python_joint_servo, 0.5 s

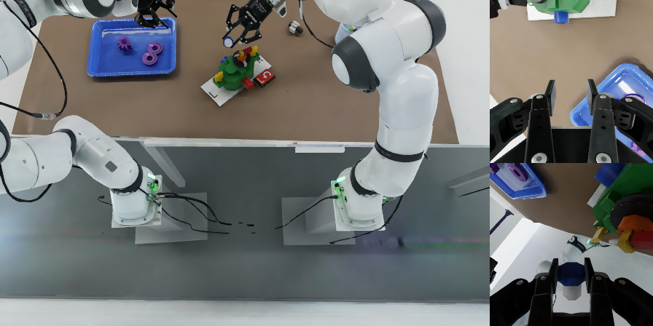R joints 58 24 -36 -104 71 91 15, 415 63 176, -52 70 -50, -47 -71 -52, 34. L joints -43 -37 21 -144 -4 129 120, 420 243 259, 22 -36 -91, -62 67 -41, 37. Camera -281 14 1001, 31 -1 -95, 1 -100 1
right.servo_j([1.019, 0.410, -0.634, -1.812, 1.243, 1.595, 0.270])
right.gripper.move(0.034)
left.servo_j([-0.757, -0.644, 0.360, -2.514, -0.065, 2.256, 2.102])
left.gripper.move(0.037)

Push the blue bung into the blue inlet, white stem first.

right.servo_j([0.928, 0.683, -0.562, -1.462, 1.225, 1.557, -0.084])
right.gripper.move(0.000)
left.servo_j([-0.752, -0.692, 0.374, -2.537, -0.054, 2.230, 2.135])
